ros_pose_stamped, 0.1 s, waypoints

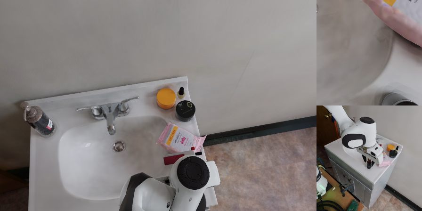R 320 -203 59, 13 -2 -99, -5 -100 1, 62. Camera 169 -103 949, 44 -9 -89, -22 -98 0
pose: {position: {x: 0.3205, y: -0.2027, z: 0.0595}, orientation: {x: 0.998, y: -0.023, z: 0.064, w: 0.006}}
gripper: {position: 0.0617}

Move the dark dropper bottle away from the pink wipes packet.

pose: {position: {x: 0.3247, y: -0.2023, z: 0.0558}, orientation: {x: 0.998, y: -0.024, z: 0.061, w: 0.003}}
gripper: {position: 0.0216}
